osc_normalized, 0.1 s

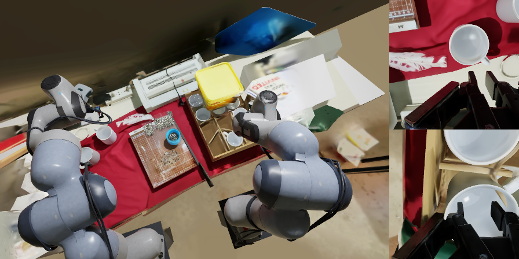R 364 -426 98, -3 -2 -100, 97 25 -3, 42. L 611 320 201, 0 0 -100, -6 100 0, 20. Camera 61 -20 1200, 33 -11 -94, -31 -95 0

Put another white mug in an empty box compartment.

[-0.001, 0.000, -0.018, 0.000, 0.000, 0.000, -0.85, 0.000, 0.000, 0.000, 0.000, 0.000, 0.000, 0.55]
